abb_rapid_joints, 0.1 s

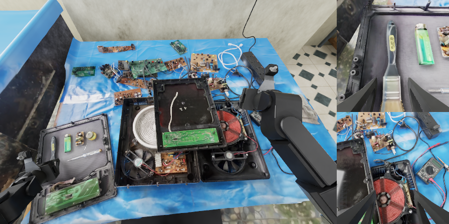R joints -7 30 25 -113 -18 -43 70, 520 -268 237, 62 -11 -77, -18 -98 0, 59. L joints -24 -47 -16 75 63 10 1, 345 510 23, 67 19 -72, 31 -95 3, 47. Torso joints 33. Base. Camera 218 25 673, 50 -1 -87, 0 -100 0
T_ROB_R: MoveAbsJ [-7.0,29.6,25.5,-112.9,-17.7,-42.6,69.7], vmax, fine, tool0;
T_ROB_R: g_MoveTo 58.9;
T_ROB_L: MoveAbsJ [-23.9,-47.0,-15.9,74.9,63.2,10.4,1.2], vmax, fine, tool0;
T_ROB_L: g_MoveTo 46.9;
Set_torso [33.1];
Set_base [0.0,0.0,0.0];

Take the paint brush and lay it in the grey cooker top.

T_ROB_R: g_MoveTo 60.0;
T_ROB_L: g_MoveTo 48.1;
